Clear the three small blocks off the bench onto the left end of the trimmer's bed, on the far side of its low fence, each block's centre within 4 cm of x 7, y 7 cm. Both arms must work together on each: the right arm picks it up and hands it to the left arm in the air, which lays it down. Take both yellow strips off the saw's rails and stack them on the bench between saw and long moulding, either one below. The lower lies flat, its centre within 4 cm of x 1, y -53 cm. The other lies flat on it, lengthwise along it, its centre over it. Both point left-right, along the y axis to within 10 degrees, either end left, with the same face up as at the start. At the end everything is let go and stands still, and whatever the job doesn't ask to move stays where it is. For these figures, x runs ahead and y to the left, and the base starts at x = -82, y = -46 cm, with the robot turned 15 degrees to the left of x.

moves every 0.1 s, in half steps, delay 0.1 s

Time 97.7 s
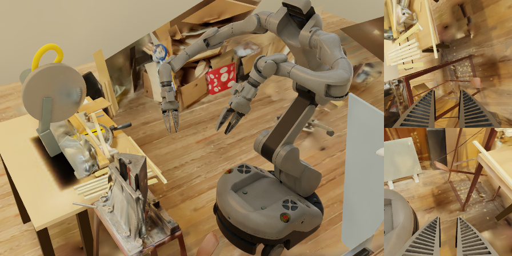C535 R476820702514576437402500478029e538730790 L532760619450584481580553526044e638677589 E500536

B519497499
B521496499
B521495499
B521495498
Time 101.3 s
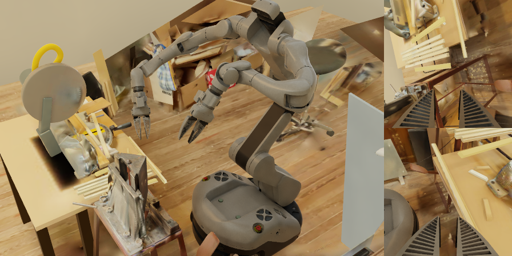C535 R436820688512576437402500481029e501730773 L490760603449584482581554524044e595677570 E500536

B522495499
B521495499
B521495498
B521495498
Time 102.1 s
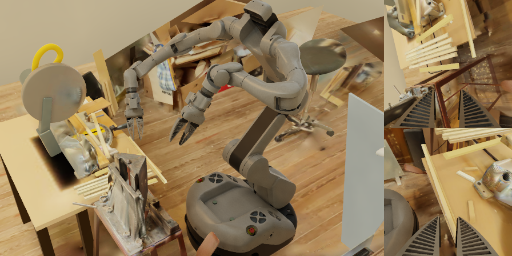C535 R427820685512576437402500481029e493730770 L480760599449584483581554523044e586677566 E500536

B521495498
B522495498
B522495499
B522495499
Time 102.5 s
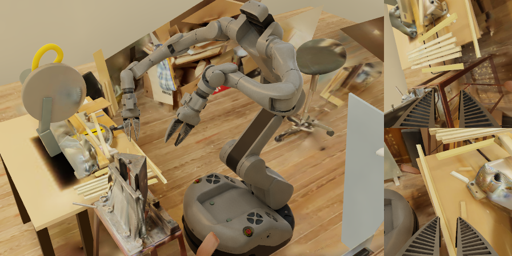C535 R423820683511576437402500482029e489730768 L476760598449584483581554523044e581677564 E500536

B522495498
B516495498
B511496499
B507497500
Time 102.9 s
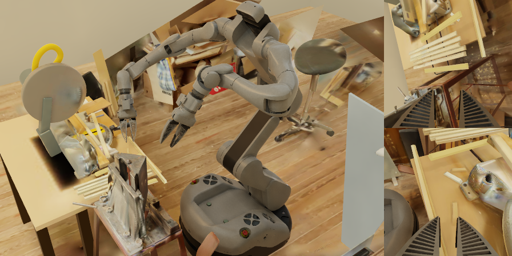C535 R418820682511576437402500482029e485730767 L471760596449584483581554523044e577677562 E500536

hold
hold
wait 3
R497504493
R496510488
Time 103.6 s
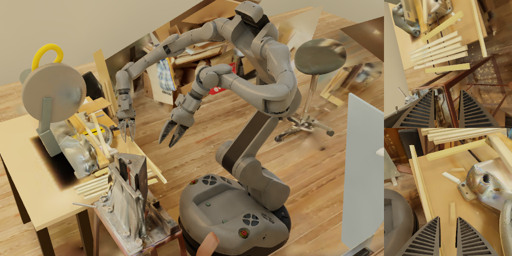C535 R418820681512576436402500482029e484731765 L471760596449584483581554523044e576677562 E500536

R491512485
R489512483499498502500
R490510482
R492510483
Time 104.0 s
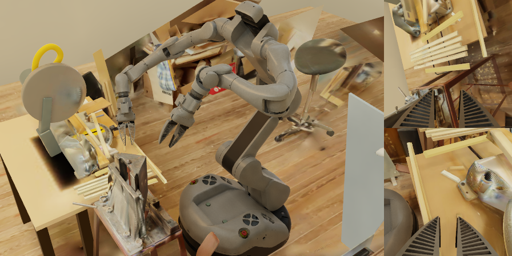C535 R417824679512576437402500482029e483733762 L471760596449584483581554523044e576677562 E500536

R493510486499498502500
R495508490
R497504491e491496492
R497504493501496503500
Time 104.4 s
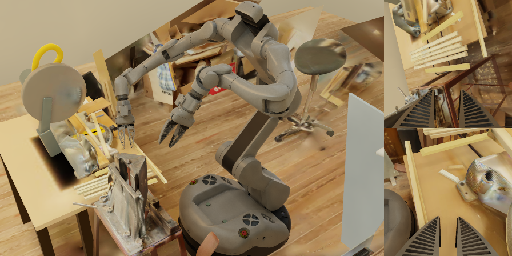C535 R417827677512576437402500481029e483734759 L471760596449584483581554523044e575677562 E500536

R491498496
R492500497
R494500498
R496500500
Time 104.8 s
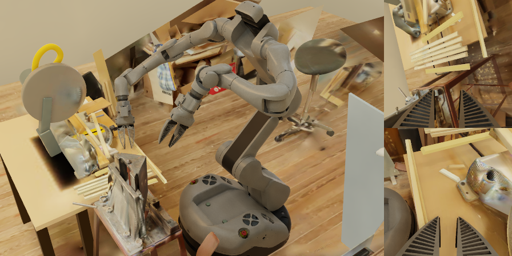C535 R417827677512576437402499480029e482734758 L470760596449584483581554522044e575677562 E500536

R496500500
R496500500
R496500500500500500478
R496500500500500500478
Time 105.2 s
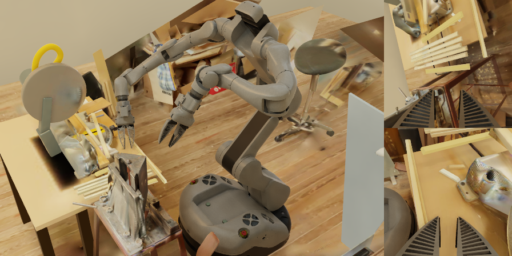C535 R416827677512576437402499481015e482733759 L470760596449584483581554522044e575677562 E500536

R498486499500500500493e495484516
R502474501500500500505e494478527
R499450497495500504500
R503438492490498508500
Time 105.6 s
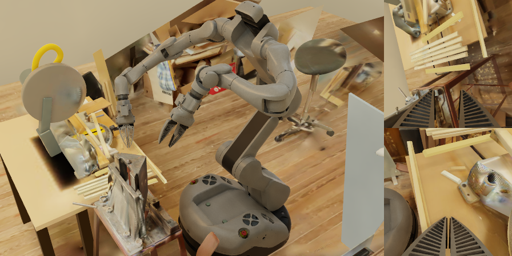C535 R417822676512576436402498480004e482731762 L470760596449584483581554522044e575677562 E500536

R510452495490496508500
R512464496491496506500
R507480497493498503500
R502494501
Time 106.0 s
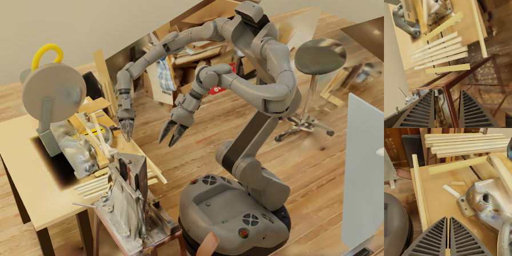C535 R419815674510572432403493477004e483728768 L470760596449584483581554522044e575677562 E500536

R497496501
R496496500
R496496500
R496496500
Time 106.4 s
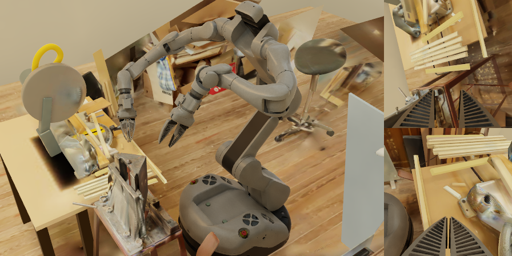C535 R419815674511572431403492477004e483728769 L470760596449584483581554522044e575677562 E500536

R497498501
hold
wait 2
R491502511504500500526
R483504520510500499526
